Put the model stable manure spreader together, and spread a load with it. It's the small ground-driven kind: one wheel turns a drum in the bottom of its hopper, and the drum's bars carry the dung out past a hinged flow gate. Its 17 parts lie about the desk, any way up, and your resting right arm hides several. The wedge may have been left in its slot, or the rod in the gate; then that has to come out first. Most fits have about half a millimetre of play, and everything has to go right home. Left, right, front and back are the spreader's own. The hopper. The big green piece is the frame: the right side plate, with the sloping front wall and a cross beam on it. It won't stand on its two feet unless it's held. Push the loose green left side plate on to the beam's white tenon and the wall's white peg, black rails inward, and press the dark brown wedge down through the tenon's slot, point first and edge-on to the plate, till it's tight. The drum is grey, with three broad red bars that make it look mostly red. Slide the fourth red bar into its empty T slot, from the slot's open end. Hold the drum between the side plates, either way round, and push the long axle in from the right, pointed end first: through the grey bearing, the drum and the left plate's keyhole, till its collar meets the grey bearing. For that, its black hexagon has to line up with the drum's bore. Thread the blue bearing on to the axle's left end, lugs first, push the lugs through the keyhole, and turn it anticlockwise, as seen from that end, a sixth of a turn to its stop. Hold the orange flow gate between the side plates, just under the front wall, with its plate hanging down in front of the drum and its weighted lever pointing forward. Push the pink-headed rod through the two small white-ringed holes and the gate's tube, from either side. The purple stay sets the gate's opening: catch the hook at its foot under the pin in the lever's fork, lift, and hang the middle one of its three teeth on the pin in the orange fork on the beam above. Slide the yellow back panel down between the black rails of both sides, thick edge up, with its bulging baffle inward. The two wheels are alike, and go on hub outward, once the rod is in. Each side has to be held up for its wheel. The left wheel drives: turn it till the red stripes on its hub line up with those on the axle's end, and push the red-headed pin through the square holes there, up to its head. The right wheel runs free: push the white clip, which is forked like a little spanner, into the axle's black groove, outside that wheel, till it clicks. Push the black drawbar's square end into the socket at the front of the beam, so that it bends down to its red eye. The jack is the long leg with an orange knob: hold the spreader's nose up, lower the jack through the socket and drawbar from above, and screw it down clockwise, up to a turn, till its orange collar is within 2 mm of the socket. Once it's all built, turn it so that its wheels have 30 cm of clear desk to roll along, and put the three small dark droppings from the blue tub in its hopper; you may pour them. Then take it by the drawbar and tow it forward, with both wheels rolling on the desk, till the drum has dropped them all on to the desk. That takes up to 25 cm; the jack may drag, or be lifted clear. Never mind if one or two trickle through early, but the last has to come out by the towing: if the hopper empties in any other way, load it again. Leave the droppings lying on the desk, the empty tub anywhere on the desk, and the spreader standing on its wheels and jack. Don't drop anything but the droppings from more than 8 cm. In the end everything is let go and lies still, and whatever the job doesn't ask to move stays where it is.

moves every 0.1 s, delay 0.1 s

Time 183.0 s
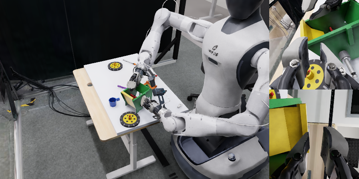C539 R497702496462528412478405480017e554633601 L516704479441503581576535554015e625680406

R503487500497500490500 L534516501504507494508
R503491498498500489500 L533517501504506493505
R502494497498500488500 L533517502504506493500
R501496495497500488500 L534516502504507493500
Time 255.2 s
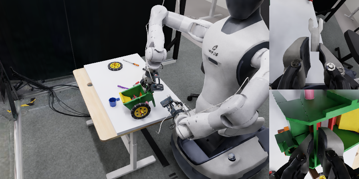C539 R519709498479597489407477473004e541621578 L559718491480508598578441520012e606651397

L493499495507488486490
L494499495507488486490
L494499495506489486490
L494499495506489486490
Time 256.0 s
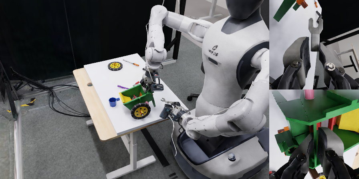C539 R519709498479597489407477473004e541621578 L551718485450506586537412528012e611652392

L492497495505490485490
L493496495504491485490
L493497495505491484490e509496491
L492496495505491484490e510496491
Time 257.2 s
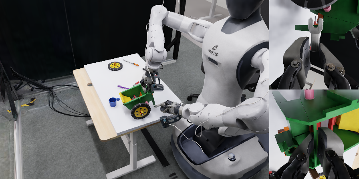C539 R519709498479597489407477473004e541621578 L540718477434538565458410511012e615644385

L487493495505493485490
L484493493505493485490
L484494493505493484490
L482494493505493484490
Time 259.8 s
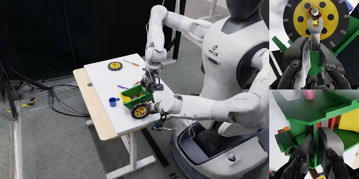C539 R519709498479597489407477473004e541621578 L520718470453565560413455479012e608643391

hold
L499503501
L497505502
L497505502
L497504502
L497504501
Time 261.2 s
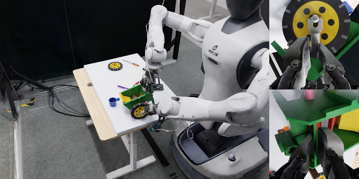C539 R519709498479597489407477473004e541621578 L518721470453564560413455480012e607644393

hold
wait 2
L499502499
L498504499
L498505499501499500490
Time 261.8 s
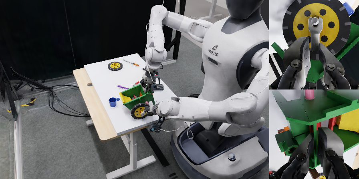C539 R519709498479597489407477473004e541621578 L518722470453565560413455480012e607645393

L498505499
L498503500
L499502500
L501502500
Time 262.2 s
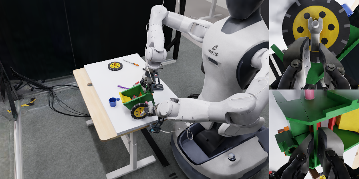C539 R518709498479597489407477473004e541621578 L517723470452564560413455479012e606645394

L501502499
L501502499
L501502500
L501502500
L501502499
L501502499
L501502500
L501502500
L501502499
L501502499
L500501502501500501490
L500499503503501501490
L500500503502500500514
L500500502501500500508
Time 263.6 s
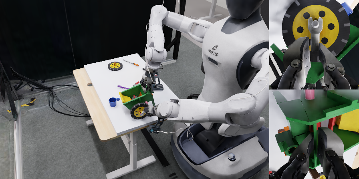C539 R519709498479597489407477473004e541621578 L517723470452563561413455478012e606646394

L501500502501500500505
R497500501
R497500501
R498500501
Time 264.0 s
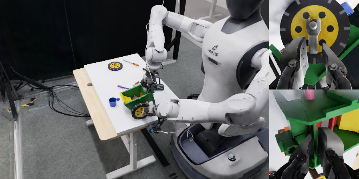C539 R519709498480597489407477473004e541621578 L517723471452562562413455478020e607646394

hold
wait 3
L504493495
L509488489
L511485485
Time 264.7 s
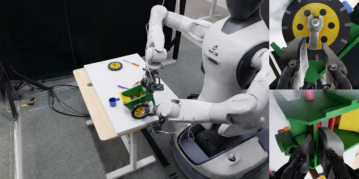C539 R519709498479597489407477473004e541621578 L519721469452562562413455478020e608645392

L511485486
L507490492
R499502502497496503498 L502496497
R499503504494492506498
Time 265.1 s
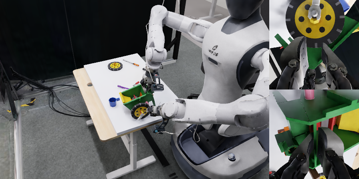C539 R519709498478597488407475472004e541622579 L522717465452562562413455477020e612642387

R501505506493491507497
R501506505493491507497
R501506505493491506497
R501506505494492505497
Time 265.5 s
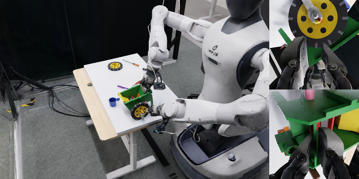C539 R517711500470592476415462463004e545625587 L522717465452562562413455478020e612642387

R501505504496495504497
R501505503497495503497
R501505502496495503497
R501506503496495503497
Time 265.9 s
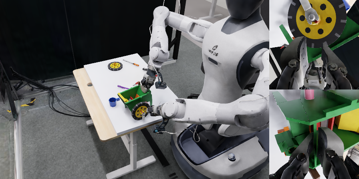C539 R517713502466588468421454458004e549628594 L522717465452562562413455478020e612642387

R501506503496496503498
R501503502498498501514
R502501500499499500511
R502500499500500500508
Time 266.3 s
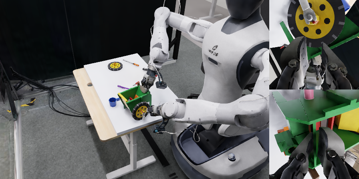C539 R516714503464585463425449457010e551630597 L522717465452562562413455478020e612642387

R503502500
R503502500
R503502500
R503502500
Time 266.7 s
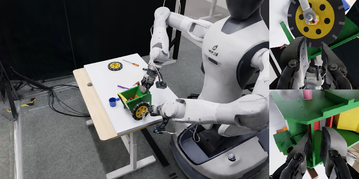C539 R516714503463585463425449457014e551630598 L522717465452562562413455478020e612642387

R503502500
R502502500
R501502500
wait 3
R505488507500500499500 L501500504496503505500
R510475514499501499500 L503500507492506510500
R507474512498502500500 L505500509494506509500
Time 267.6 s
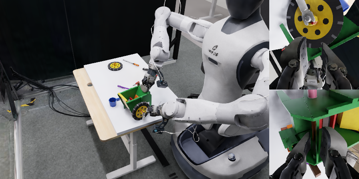C539 R519712505465586463424451457014e553630600 L522717465450562561415450482020e612642387

R499482518498509498500 L506500510493507510500
R493487528498516495500 L506500510490508512500
R488490530498519494500 L508500513490509513500
R487492528498519494500 L508500513490509514500
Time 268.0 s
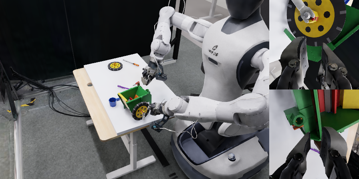C539 R519706514465588467416455470014e561633608 L523716468446561558424435497020e611641387

R485494525498519495500e512509509 L508500512490509514500
R484496523499519494500 L508500513490509513500e500504501
R484499520500518493500 L507500513489508513500e500505501
R482499519500518494500 L507500513490508513500
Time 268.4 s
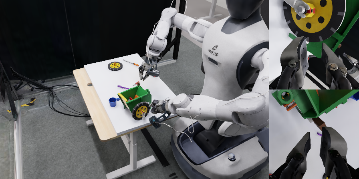C539 R514705524466591475407464495014e565635610 L525716472440558556441421518020e611640388

R482500516501518494500 L508500514490509514500
R481501515501518494500 L508501512490509514500
R480502513501518494500 L508500513490509513500
R481504513502519494500 L508500512490509513500
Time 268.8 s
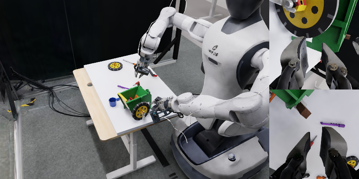C539 R508705531470594485406473520014e562633608 L527716477435553555461415536020e609640389

R481506512502519494500 L508500513490509514500
R481508511502518494500 L508501512489509513500
R480509510502518494507 L508501513489509513500e497504504
R481510509502519494507 L507500512489509514500e498506504
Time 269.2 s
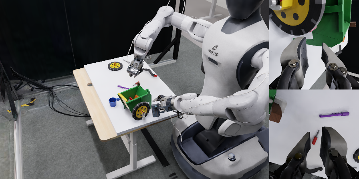C539 R501708535476597494412481544015e556630603 L529715481431547555485417553020e607640391

R482511509501519495500 L508501512490508513500
R482512510501519495500 L508501513490509513500
R483513510500519495500 L508501513490509513500
R484513510500519496500 L508501511490508513500
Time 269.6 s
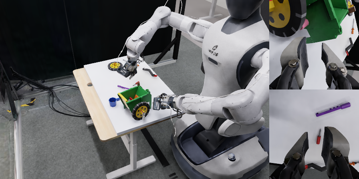C539 R494712538484599501427487567020e551629597 L531714486429541557509425566020e605641394

R486514510499519496500 L508501511489509513500
R486514509499519497500 L508502512489509514500
R487514510499520497500 L507501512489509514500e495504507
R488514509499519496500 L507502511489508513500e496504506
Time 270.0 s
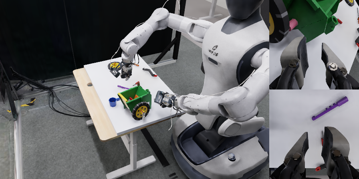C539 R489718542490599503448492585020e547631593 L534714490428535560533441574020e601640397

R488513510498519497500 L506502510490508513500
R489513511498519497500 L507502511490509513500
R490513511498519497500 L507502510489508514500
R490512510499519497500 L507501511489508514500
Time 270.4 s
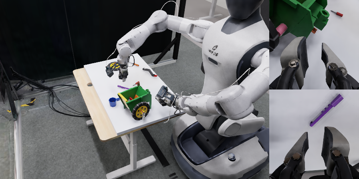C539 R484723546496600502473497596020e545634589 L536713495429529564552461576020e599641401

R490511511499520496500 L507501511489509513500
R489511511499520496500 L506501510489509514500
R489511511499519497500 L506501510489508514500e495501508
R490510510500519497500 L507502511489508513500e496501507
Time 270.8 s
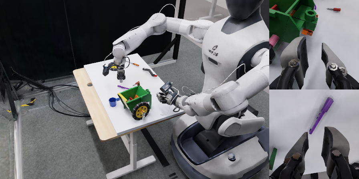C539 R480728550502600500504500600020e543637585 L539713500431524569568489572020e595639405

R494506506500511498500 L504502506494505507500
R494505505500510498500 L502502502498502502500
R494505505500512497500
R494506507500512497500
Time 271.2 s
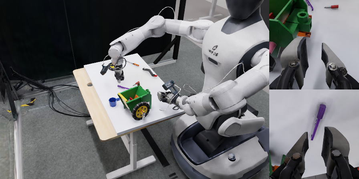C539 R478730552505600499520500598020e542639582 L540713501433523570572497570020e595640407

R496504504500507499500
R497503504501506499500
R496503503500507498500
R495503504500508498500
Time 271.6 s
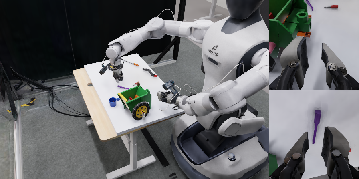C539 R476732554508600498531499595020e540641579 L540713501433523570572498570020e595640407

R495504505500508499500
R496503503500507499500
R498502502500504499500
hold
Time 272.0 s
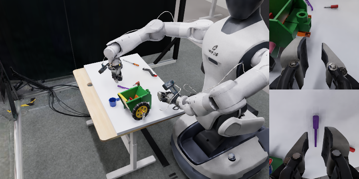C539 R474733555510599497541499591020e539643576 L540713501433523570572498570020e595640407

hold
hold
hold
R502508500
R503515500
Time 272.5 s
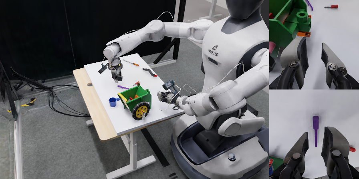C539 R474733555510599497541499591020e539644575 L540713501433523570572498570020e595640407

R503517501
R502514500
R501508500
R501506500
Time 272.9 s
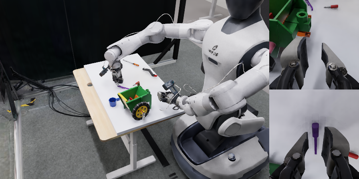C539 R476739555510599497541499591020e539646575 L540713501433523570572498570020e595640407

R500506500
R500507500
R500507501
R500507501
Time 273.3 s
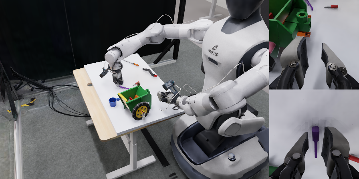C539 R476741555510599497541499591020e539648574 L540713501433523570572498570020e595640407

R500507501
R500504500500500499480
R500501500500500499480
R500500501501500500491
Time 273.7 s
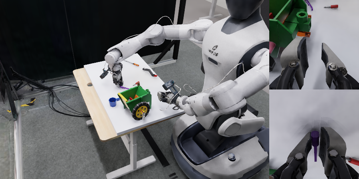C539 R476743554511599496541499591011e539649572 L540713501433523570572498570020e595640407

R500501502501500500491
R500500502501500500491
R500500502
hold
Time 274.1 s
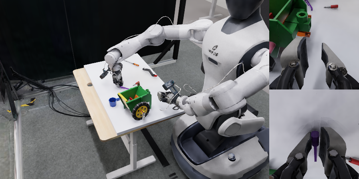C539 R476743554511599497541498591011e539648573 L540713501433523570572498570020e595640407

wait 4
R502484500501499501491
R504468499502497502491
R511468493504491505491
R521478488506485506491
R527487485506482506491
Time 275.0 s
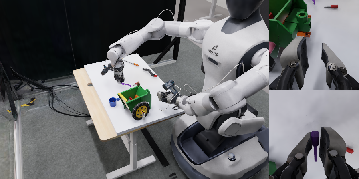C539 R480734554507600504533494594011e541642581 L540713501433523570572498570020e595640407

R525489487506483507491
R523491489505483509491
R521491490504483510491
R520492491503483510491
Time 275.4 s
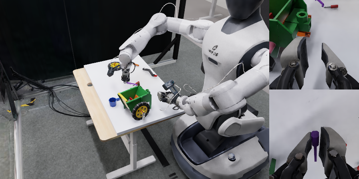C539 R489730550492599514511487599011e546637591 L540713501433523570572498570019e595640407

R519492491502483510491
R518492492500485511491
R517493492499485512491
R517493493497486513491
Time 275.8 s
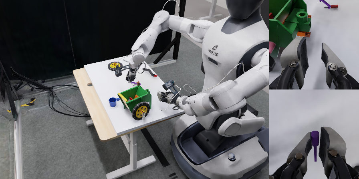C539 R495727547473595513490483598011e553637599 L540713501433523570572498570019e595640407

R517493493496487513491
R517494493494488513491
R516494492493488513491
R517495494493490514491
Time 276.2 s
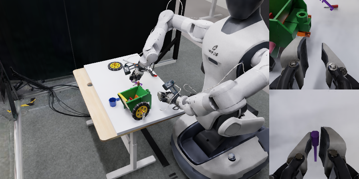C539 R500724544452588501475485596011e563639609 L540713501433523570572498570019e595640407

R517496494492491514491
R518498493491492513491
R517498494490494514491
R517498494490494514491
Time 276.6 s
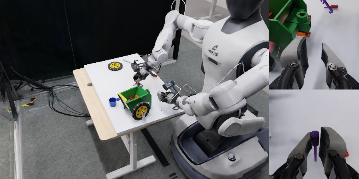C539 R505721540434573484465489593011e576642617 L540713501433523570572498570019e595640407

R517499494490495513491
R517500493490496513491
R517501493490496514491
R518501492489496514491
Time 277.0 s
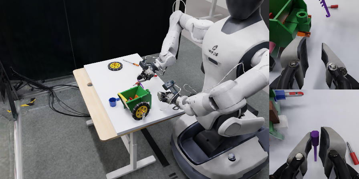C539 R510718537421552468460495591011e583643620 L540713501433523570572498570019e595640407

R517503492490496513491
R518504490490497513491e467501486
R518504489489497514491
R521505486490496514491
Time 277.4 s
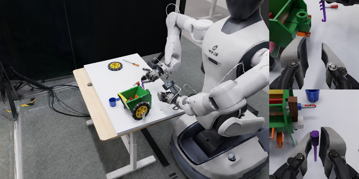C539 R516717532413526458457500590011e575644616 L540713501433523570572498570019e595640407

R522506486490495513491
R522506485491496511491
R518505487492497509491
R515504487493497507491e501527490
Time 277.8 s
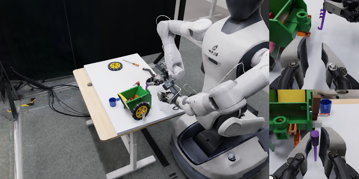C539 R524717527412503452452504588011e561653604 L540713501433523570572498570019e595640407

R509504492496499505491e510521500
R504503495497500504491
R503500494496500504491
R502499494496500503491
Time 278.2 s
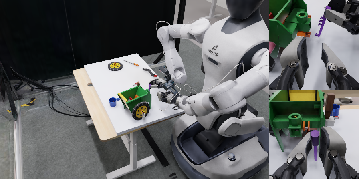C539 R527718522414493449449506586011e562661602 L540713501433523570572498570019e595640407

R502500495497500503491
R502500494497500503491
R502500494497500503491
R502499495497499503491
